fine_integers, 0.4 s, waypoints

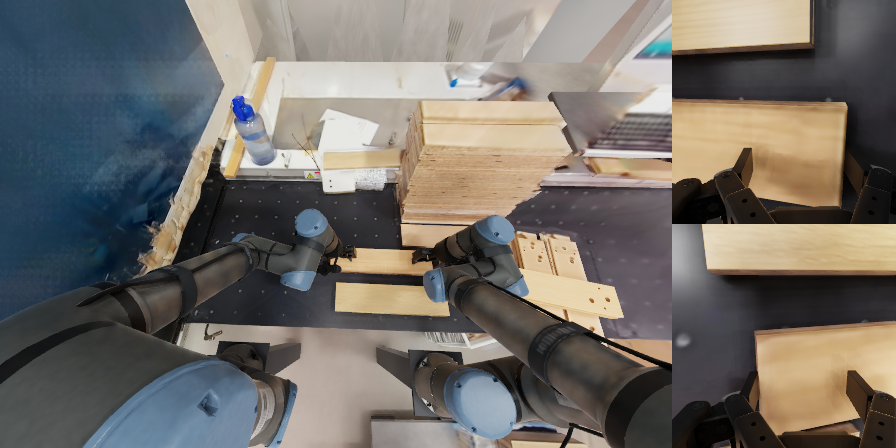R 358 -297 27, 0 25 -97, 2 97 25, 73. L 362 3 26, 0 -24 -97, 1 97 -24, 76. Camera 116 -3 811, 44 3 -90, 4 -100 -1
35828,-29705,2724,-252,-31158,-4001,7326,36217,349,2644,107,31156,-3869,7582

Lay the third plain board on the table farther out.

35846,-29944,2588,-193,-31122,-4177,7253,36122,632,2572,170,31134,-4036,7469
